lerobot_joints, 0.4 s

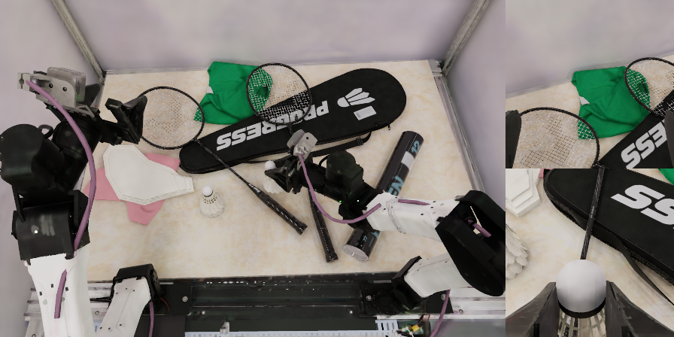R joints 42 81 30 43 -16 -1, 278 2 164, 53 84 -14, 84 -54 -4, 24. L joints 8 44 75 -25 25 0, 256 271 471, 96 -29 8, -28 -96 -3, 86. Camera -158 20 953, 48 3 -88, 0 -100 -4
{"right_j1.pos": 41.6, "right_j2.pos": 80.7, "right_j3.pos": 30.3, "right_j4.pos": 42.9, "right_j5.pos": -15.7, "right_j6.pos": -1.0, "right_grip.pos": 27, "left_j1.pos": 8.5, "left_j2.pos": 44.5, "left_j3.pos": 75.4, "left_j4.pos": -25.1, "left_j5.pos": 25.4, "left_j6.pos": -0.3, "left_grip.pos": 99}

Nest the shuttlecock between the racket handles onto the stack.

{"right_j1.pos": 42.9, "right_j2.pos": 86.5, "right_j3.pos": 25.7, "right_j4.pos": 68.9, "right_j5.pos": -16.7, "right_j6.pos": 1.3, "right_grip.pos": 21, "left_j1.pos": 8.5, "left_j2.pos": 44.5, "left_j3.pos": 75.4, "left_j4.pos": -25.1, "left_j5.pos": 25.4, "left_j6.pos": -0.3, "left_grip.pos": 100}
